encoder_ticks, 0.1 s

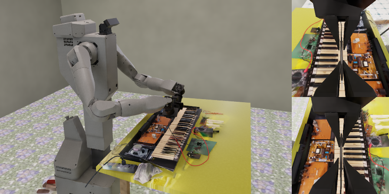R joints -40 -36 55 88 -11 -30 59, 591 -25 148, 3 65 -76, 100 -4 0, 11. L joints 30 29 -38 -84 0 20 72, 593 28 145, -3 -74 -67, -100 4 0, 7. Torso joints -380. Camera 941 -1719 927, -29 89 -34, 95 31 0
1590,1634,2672,3054,1926,1710,2718,11,2393,2376,1612,1092,2046,2275,2862,7,-380

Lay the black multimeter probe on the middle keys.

1590,1634,2672,3054,1926,1709,2717,22,2393,2376,1613,1092,2046,2276,2862,1,-380
